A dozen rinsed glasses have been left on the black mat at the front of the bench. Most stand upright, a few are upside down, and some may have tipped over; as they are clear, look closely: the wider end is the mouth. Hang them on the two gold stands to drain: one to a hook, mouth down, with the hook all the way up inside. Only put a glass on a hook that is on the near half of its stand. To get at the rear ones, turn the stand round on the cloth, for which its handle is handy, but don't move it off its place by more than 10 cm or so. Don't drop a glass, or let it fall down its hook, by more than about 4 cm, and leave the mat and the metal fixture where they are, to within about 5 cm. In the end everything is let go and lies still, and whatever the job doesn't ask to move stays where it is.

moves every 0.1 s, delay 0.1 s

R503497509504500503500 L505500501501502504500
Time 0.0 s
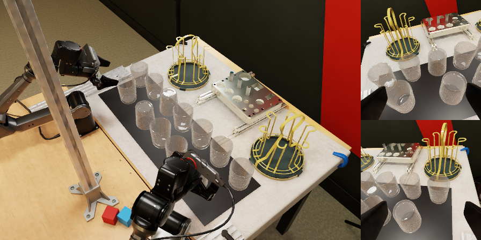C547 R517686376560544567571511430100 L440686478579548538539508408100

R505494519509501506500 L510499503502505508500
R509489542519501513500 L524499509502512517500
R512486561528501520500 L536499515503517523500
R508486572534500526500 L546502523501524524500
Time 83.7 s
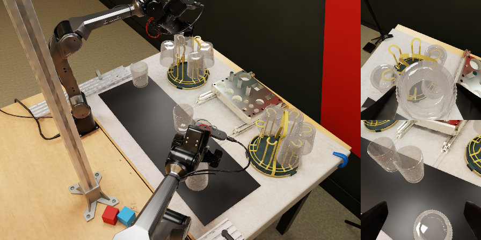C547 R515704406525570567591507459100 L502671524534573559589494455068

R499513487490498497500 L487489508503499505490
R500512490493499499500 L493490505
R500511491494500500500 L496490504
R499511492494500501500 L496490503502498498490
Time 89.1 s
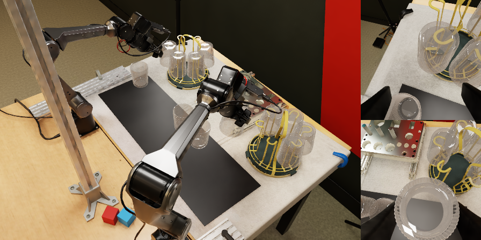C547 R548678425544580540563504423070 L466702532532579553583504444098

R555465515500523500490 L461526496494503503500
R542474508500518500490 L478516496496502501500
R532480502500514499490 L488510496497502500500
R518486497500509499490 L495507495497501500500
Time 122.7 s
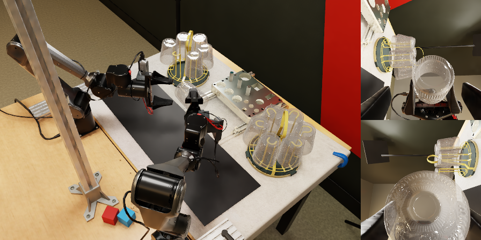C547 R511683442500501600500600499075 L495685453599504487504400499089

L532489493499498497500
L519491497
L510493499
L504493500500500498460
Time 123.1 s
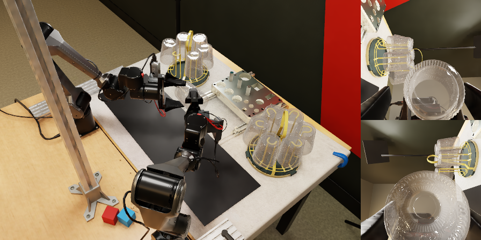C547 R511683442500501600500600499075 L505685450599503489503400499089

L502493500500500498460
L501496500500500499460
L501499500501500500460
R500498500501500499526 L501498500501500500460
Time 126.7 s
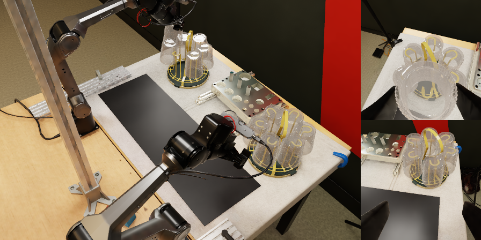C547 R537677389558562553568499427096 L495668530534574557584503446069

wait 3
L500506499
L500512498
L498528496501500499490
L496543493
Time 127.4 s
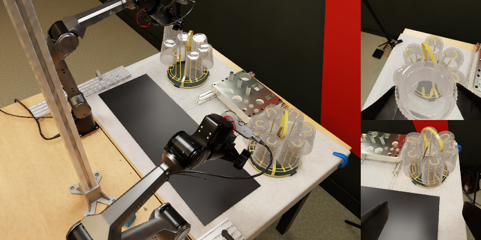C547 R537677389558562552568499426096 L494669530535573558584503446069

L496548494501500500490
L499546495
L505537500
L511529506
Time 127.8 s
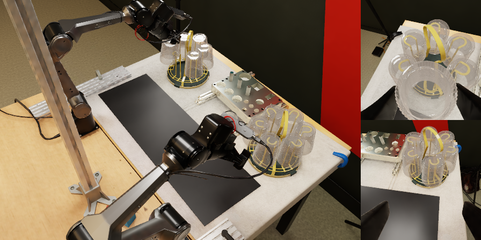C547 R537677389558563552568499426096 L493683529535572560585503447069

L511537507
L510548506
L507554503498500502490
L505552501
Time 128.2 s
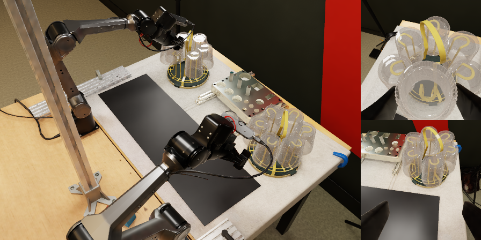C547 R537677389558563552568499426096 L496694531535572560585503447069

L503541500
L502532499
L502520499
L501513499
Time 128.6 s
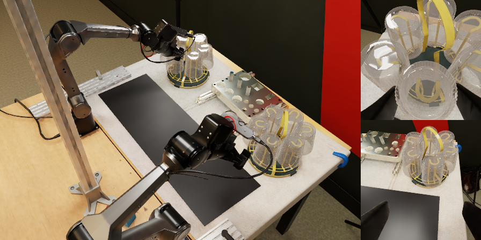C547 R537677389558563552568499426096 L496703531536572560585503447069

L500509499
L500509498
L500510498
L500510498
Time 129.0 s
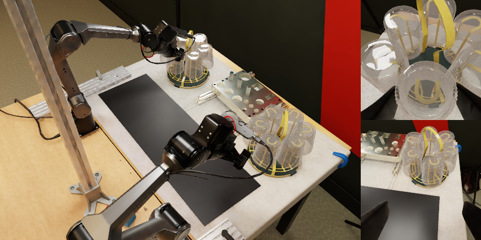C547 R537677389558563552568499426096 L497703531536571560585502447069

L499508498
L500506499
L500503499
hold
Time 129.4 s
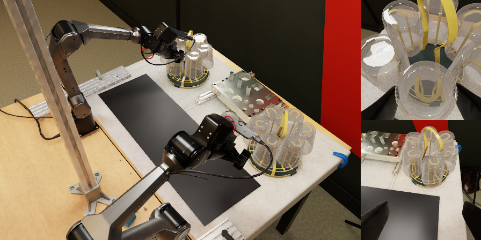C547 R537677389558563552568499426096 L496705531535572560585503447069

L500501499499500500514
L500502499499500500510
L497493495500500500507
L494484490
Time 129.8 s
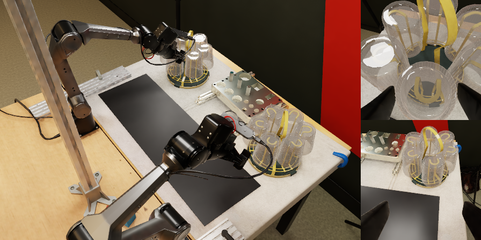C547 R537677389558563552568499426096 L497705531536572560585503447078

L488470482499501501500
L483459474499502502500
L472454464499508501500
L463454456500513501500
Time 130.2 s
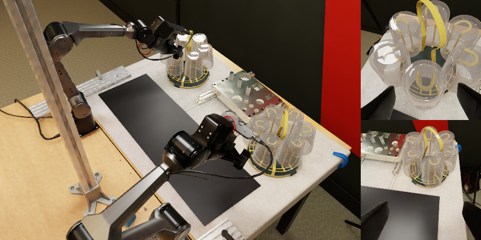C547 R537677389558563552568499426096 L493694526538571559584501445078

L452463446500520500500
L446475438500526501500
L445489436501529501517
L447497437502529501517
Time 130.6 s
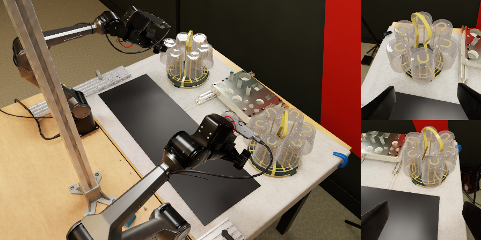C547 R537677389558563552568499426096 L475677508554567551569499427086

L456504447503525501508
L465509456503521501500
L478510471501514502500
L487510482500509502500
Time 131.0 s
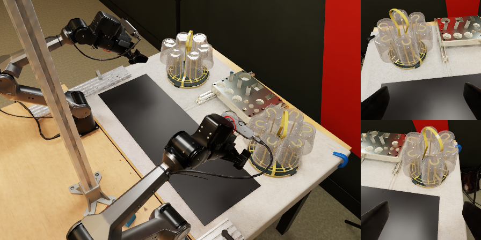C547 R537677389558563552568499426096 L462676493567562540550501414094

L493508490499505503500
L496510494499503503500
L497509496499502503500
L498509496499502503500
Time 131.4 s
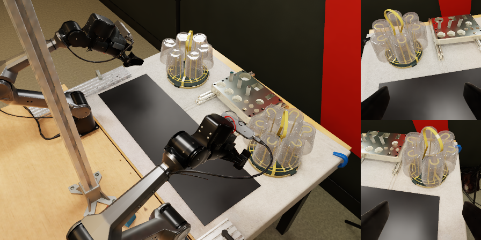C547 R537677389558563552568499426096 L461676492568562538548501412094

L498508496499502503500
L498507496499502503500
L499506497499502503500
L499504498
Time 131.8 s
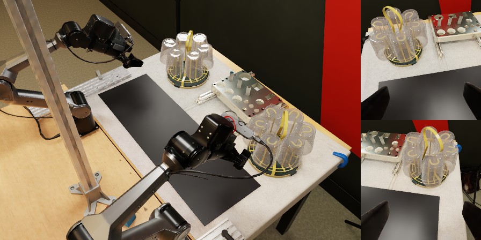C547 R537677389558563552568499426096 L461677491568563538548502412094

L500502498
hold
hold
hold
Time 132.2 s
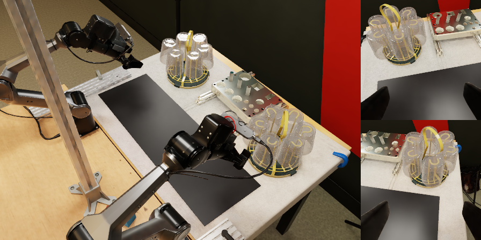C547 R537677389558563552568499426096 L461678491567564536546502411094

hold
hold
hold
hold
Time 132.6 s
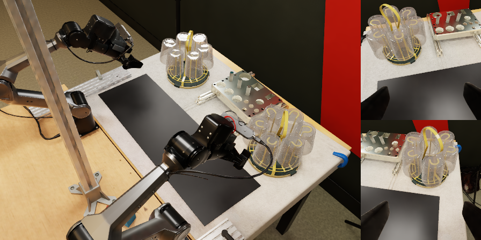C547 R537677389558563552568499426096 L461678491567564536546502411094

hold
hold
hold
hold
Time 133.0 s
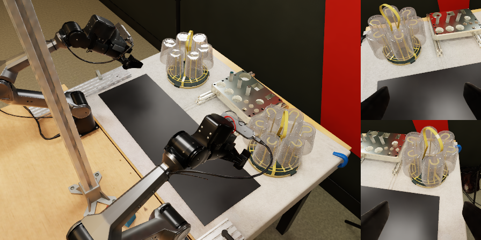C547 R537677389558563552568499426096 L461678491568564536546502411094

hold
hold
hold
hold
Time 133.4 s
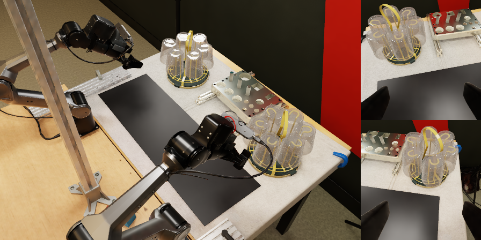C547 R537677389558563552568499426096 L461678491568564536546502411094

done
